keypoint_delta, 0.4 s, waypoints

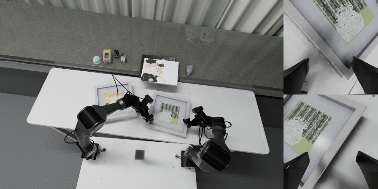R 334 924 314, -31 83 47, 93 16 35, 85. L 61 932 341, 45 90 -1, 54 -27 -79, 85. Camera 1001, 2 89 46, 100 -2 0

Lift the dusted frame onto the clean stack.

R489506484483483492467502495 L511493503499504515509491515
